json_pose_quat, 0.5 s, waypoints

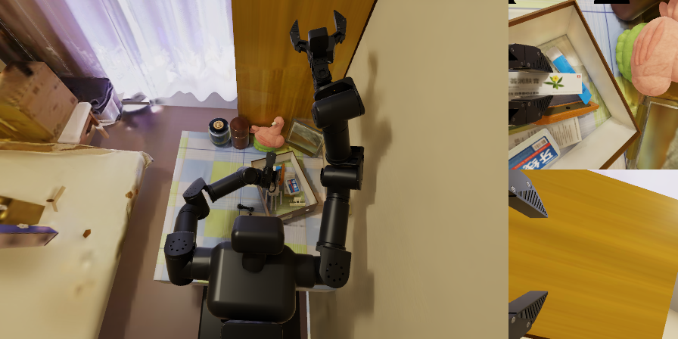R 708 -151 893, 99 10 13, 6 -96 27, 108. L 533 -77 79, 41 -8 -91, -18 -98 0, 34. Camera -119 11 1429, 45 0 -89, 5 -100 2
{"right": {"position": [0.708, -0.151, 0.893], "rotation": [0.067, 0.649, 0.124, 0.747], "gripper": 0.108}, "left": {"position": [0.533, -0.077, 0.079], "rotation": [0.021, 0.972, -0.088, 0.215], "gripper": 0.034}}

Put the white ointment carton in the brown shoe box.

{"right": {"rotation": [0.067, 0.648, 0.124, 0.748]}, "left": {"position": [0.532, -0.076, 0.069], "rotation": [0.021, 0.973, -0.088, 0.214], "gripper": 0.047}}
